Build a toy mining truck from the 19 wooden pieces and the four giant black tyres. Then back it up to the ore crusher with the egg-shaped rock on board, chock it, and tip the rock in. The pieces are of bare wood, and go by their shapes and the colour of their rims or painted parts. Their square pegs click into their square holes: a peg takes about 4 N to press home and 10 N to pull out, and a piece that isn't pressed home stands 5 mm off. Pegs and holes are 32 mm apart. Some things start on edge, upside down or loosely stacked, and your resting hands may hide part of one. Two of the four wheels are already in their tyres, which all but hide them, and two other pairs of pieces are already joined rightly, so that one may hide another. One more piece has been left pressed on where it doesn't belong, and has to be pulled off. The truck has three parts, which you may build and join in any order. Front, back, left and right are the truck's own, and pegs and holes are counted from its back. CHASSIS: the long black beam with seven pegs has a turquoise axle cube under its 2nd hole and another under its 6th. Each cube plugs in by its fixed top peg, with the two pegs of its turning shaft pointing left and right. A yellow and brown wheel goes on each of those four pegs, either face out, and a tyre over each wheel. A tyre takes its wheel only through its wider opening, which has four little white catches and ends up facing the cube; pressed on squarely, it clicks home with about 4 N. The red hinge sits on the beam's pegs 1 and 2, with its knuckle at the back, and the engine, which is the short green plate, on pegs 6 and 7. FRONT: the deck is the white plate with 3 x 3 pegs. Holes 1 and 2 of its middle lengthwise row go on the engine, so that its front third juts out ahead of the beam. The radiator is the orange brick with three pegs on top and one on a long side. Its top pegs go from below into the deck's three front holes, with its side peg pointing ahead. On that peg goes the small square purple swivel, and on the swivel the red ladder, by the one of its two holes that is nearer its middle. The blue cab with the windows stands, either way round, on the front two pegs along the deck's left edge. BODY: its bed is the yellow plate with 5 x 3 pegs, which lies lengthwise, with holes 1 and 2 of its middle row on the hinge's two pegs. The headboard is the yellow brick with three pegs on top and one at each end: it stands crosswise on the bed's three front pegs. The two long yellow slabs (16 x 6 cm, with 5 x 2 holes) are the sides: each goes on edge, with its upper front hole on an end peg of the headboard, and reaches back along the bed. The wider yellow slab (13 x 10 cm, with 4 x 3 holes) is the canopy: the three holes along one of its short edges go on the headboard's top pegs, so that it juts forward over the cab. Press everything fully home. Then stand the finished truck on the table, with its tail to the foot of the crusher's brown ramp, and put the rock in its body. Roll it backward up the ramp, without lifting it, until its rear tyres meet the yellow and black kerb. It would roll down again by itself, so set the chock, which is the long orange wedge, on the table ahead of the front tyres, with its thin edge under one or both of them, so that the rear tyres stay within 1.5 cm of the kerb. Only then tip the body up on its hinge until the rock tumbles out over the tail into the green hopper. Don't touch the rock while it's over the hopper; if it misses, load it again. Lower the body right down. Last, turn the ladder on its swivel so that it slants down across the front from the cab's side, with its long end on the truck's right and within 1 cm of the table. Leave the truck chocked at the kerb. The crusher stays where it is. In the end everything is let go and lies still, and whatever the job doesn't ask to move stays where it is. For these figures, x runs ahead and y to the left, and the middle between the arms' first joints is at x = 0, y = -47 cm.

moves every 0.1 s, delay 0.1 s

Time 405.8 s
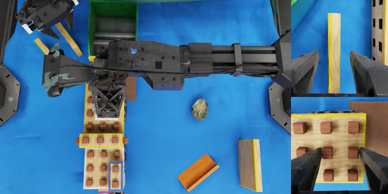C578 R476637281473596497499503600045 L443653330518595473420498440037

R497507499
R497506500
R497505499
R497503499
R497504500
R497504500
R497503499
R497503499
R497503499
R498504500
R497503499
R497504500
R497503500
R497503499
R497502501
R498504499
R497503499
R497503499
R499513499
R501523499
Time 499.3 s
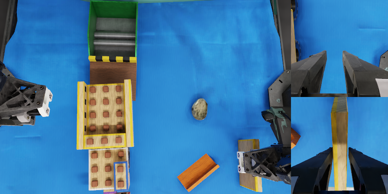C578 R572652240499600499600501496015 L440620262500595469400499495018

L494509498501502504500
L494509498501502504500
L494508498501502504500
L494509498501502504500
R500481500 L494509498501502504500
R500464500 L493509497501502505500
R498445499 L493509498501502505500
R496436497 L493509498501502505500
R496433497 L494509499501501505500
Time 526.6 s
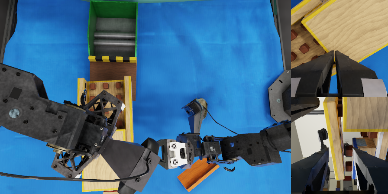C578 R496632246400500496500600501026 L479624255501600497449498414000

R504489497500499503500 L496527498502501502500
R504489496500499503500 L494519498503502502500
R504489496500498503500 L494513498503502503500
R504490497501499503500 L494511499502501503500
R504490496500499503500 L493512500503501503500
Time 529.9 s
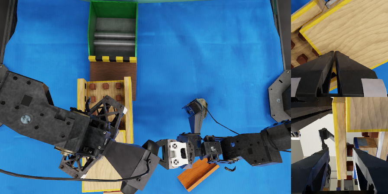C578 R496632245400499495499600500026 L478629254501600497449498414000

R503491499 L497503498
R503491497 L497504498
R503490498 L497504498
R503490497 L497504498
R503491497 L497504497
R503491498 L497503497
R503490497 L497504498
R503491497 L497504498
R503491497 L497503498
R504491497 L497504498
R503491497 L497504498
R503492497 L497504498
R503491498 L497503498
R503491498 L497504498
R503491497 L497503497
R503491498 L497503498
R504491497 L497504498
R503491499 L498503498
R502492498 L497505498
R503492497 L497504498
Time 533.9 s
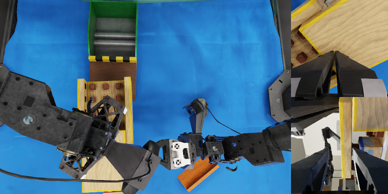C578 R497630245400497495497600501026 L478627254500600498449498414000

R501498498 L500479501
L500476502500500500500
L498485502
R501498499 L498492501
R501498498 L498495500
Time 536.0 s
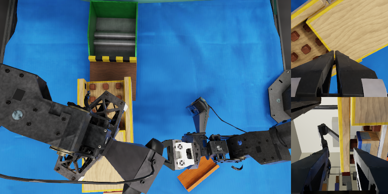C578 R502631246401511489511599499031 L477621250500600497446497416000

R546523539497496462507 L465499437502522501500
R548526538499499462510 L464500440503521502500
R550527537501500462507 L466499442503520501500
R550527537503502461510 L478500462502514501500
R551526537504504460507 L488502481502507501500
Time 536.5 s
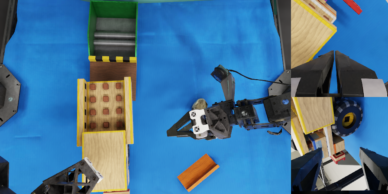C578 R524640261423562484563578497046 L464619225499600497424497436000

R548524536508505460510 L496503497502502501500
R543518534509506461507 L497503499
R536517529509507463508 L497503499
R531516527509507464505 L498504500503501501500
R516523518506506477500 L498503500
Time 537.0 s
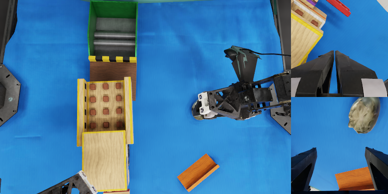C578 R543649273470595497595530500060 L463619224499600497423497436000

R503529511503504489500 L498503500
R496521505501503496500 L497502499
R499513504500503497500 L498504499
R502508503500503497500 L497504499
R501506503499503498500 L498503500
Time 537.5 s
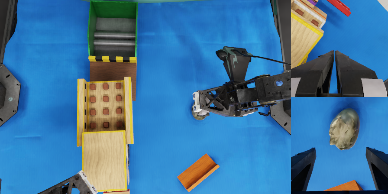C578 R544654275477597500597523499060 L463619224498600498423497436000

R503507503500503497500 L497504500
R502506503500502497500 L498503500
R502506503500502497500 L497503499
R502505503500503498500 L497504499
R502505502499503498500 L497504499
R502505503499503497500 L498504499
R501504503499503498500 L498504500
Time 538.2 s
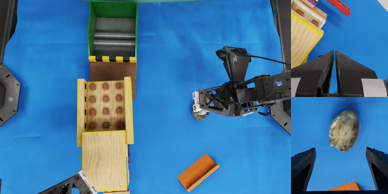C578 R544655275476597500597524499060 L463619224498600498423497436000

R502505502500502497500 L498504500
R502505502500502497500 L497503499
R501504502500502498500 L497503499
R501504503500502498500 L498504499
R501505502500502498500 L498503500
R502505502500502497500 L497504499
R502504502500502498500 L497503500
R502505503500502497500 L498503500
R502513504499504495500 L498503500
R502522505499505493500 L498504499
R500525504499504495500 L498505499
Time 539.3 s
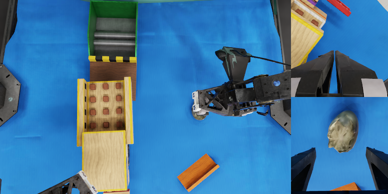C578 R544657276479598500598521498060 L464619224498600498423497436000

R498523504499504497500 L498503500
R499522503499503497500 L498503500
R501516503500503497500 L498503499
R501513502500503497500 L497503500
R501513503500503497500 L497504500
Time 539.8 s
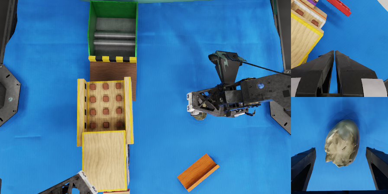C578 R542663276479598500598521497060 L464619224498600498423497436000

R501514503500503497500 L498503499
R501514503500503498500 L497503499
R501513502500503498500 L497503499
R501512502500502498500 L497503499
R502510502499502497500 L497504499
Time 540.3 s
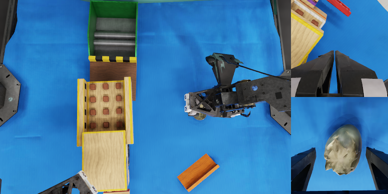C578 R541667276479598501598521496060 L464619224498600498423497436000

R504508502499502497500 L498504499
R503506503500502497472 L497504500
R503506503500503497472 L497504500
R505506503500503497484 L497504500
R503505503500503497493 L497503499
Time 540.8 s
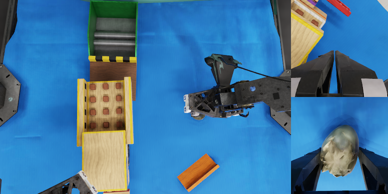C578 R541668276480598501598520497040 L464619224498600498423497436000

R503506503500502497493 L497504500
R503505503500503497493 L497504499
R503506503500503497490 L498503500
R503505503500503498490 L497504499
R503505502499502498490 L497504499
R503506503500502497490 L497504499
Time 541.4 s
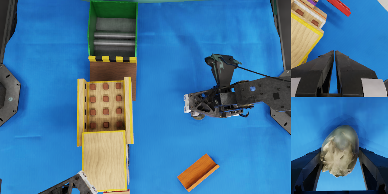C578 R541668276479598501598521497040 L464619224498600498423497436000

R503505503500502497490 L498504499
R504506502500503497490 L497504499
R504506503500503497490 L497504499
R503505502500502497490 L497504500
R504506503500502497490 L498503500
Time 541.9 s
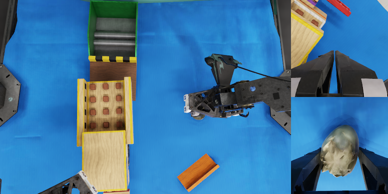C578 R541668276479598501598521497040 L464619225498600498423498436000

R502505503500502498490 L497503499
R504506502500502497490 L497504499
R503505502500502497490 L497504499
R503505503500503497490 L497503499
R503486503499503497490 L497503499
R503467503500502497490 L498503500
R499446501 L498504500
R496436502 L498503499
R497433501 L497502498
R497432502 L497504498
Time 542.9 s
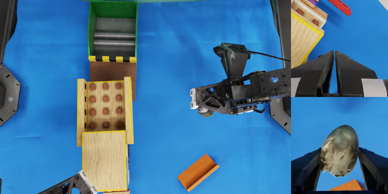C578 R543647276482598501598518497040 L464619225498600498423498436000

R485437500 L497503499
R473441498 L498503500
R463460497500500500490 L497503498
R458479496 L497504499
R456490496500499500490 L497503499
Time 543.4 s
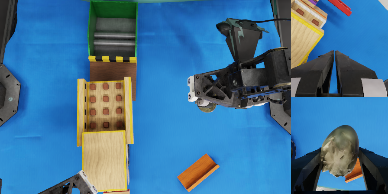C578 R531626275481598501598519498040 L464619225498600498423498436000

R468494497 L498503499
R467495496 L497503499
R461495495500500501490 L497503499
R456496495500499501490 L497503499
R468497495 L497504498
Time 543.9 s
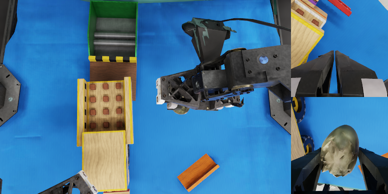C578 R517625274481598501598519500040 L464619225498600498423498436000

R467496496 L498503499
R463496495500500501490 L497503499
R457496494501499501490 L497503499
R468495495 L497503499
R468495496500499501490 L498503499
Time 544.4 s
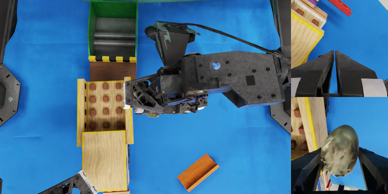C578 R503624272480598501598520502040 L464619225498600498423498436000

R463495497 L498503499
R457493494500499501490 L497503499
R469495496 L497504499
R469496497500500501490 L498503499
R466497497501499502490 L498503499
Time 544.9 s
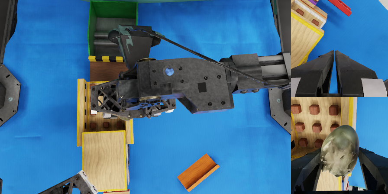C578 R489624271480598501598520505040 L464619225498600498423498436000

R466498496 L497503499
R473496496 L497502498
R483502497 L498503499
R490506498 L497503500
R493507500 L498503500
